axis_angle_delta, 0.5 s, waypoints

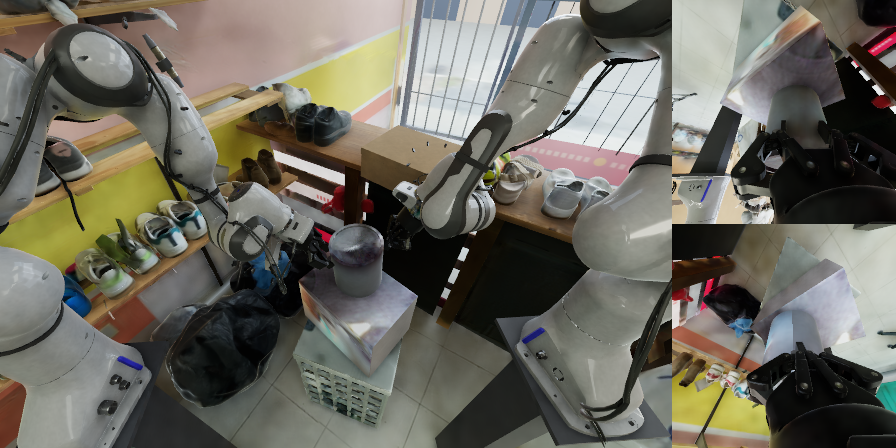R 342 -174 -26, 9 41 -91, -99 -8 -13, 0. L 332 5 -48, 7 -57 -82, 100 9 2, 61. Camera -235 0 624, 73 -3 -69, -6 -100 -2

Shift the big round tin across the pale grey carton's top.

right position: 0.2 -0.2 -0.1; rotation: 0.51 0.04 0.86 0.4; gripper: 0.0
left position: -0.1 -0.2 0.1; rotation: 0.26 0.75 -0.60 0.4; gripper: 6.1
